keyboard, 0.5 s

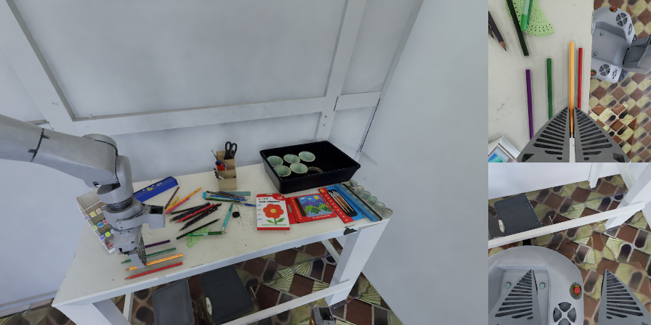R 235 926 190, -2 96 26, 100 2 2, 119. L -322 615 313, -3 99 -14, 29 -12 -95, 5. Base. Camera 647, 0 59 81, 100 1 0

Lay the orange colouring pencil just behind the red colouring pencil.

L> a7 f12 s3 x5
